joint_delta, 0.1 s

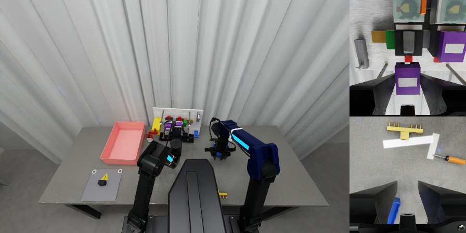R joints 12 110 87 -76 -1 12, 308 -171 206, -20 3 -98, -2 100 3, 35. L joints -29 123 53 73 -22 1, 501 52 266, 99 -11 3, 11 99 -1, 40. Camera -105 74 996, 70 1 -72, -1 -100 -1

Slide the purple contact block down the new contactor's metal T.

R500500500500500500501 L507513521493504500460
